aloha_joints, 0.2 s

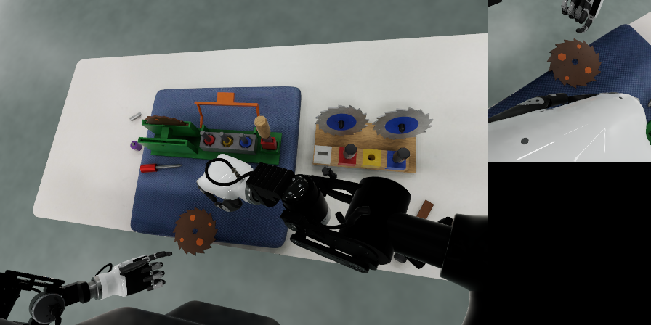R joints 69 -21 1 98 -86 9 -4, 273 58 161, -48 44 -76, 57 81 11, 0, tips -36 136 215, -32 151 203, -40 120 159, -60 125 150, -80 130 142. L joints -37 63 42 -113 -19 -9 -31, 143 190 62, 69 -72 -2, 1 3 -100, 23, tips 36 126 222, 32 165 208, 41 123 159, 61 128 151, 82 135 145. Camera 228 -136 745, 22 23 -95, 14 -97 -20
[-0.639, 1.101, 0.739, -1.976, -0.332, -0.155, -0.537, 0.25, 0.036, 0.126, 0.222, 0.032, 0.165, 0.208, 0.041, 0.123, 0.159, 0.061, 0.128, 0.151, 0.082, 0.135, 0.145, 1.205, -0.366, 0.019, 1.709, -1.496, 0.149, -0.065, 0.00, -0.036, 0.136, 0.215, -0.032, 0.151, 0.203, -0.040, 0.120, 0.159, -0.060, 0.125, 0.150, -0.080, 0.130, 0.142]

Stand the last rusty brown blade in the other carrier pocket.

[-0.630, 1.082, 0.734, -1.970, -0.340, -0.148, -0.544, 0.30, 0.036, 0.126, 0.222, 0.032, 0.165, 0.208, 0.041, 0.123, 0.159, 0.061, 0.128, 0.151, 0.082, 0.135, 0.145, 1.205, -0.366, 0.019, 1.709, -1.496, 0.149, -0.065, 0.00, -0.036, 0.135, 0.216, -0.032, 0.152, 0.203, -0.040, 0.120, 0.159, -0.060, 0.125, 0.150, -0.080, 0.130, 0.142]
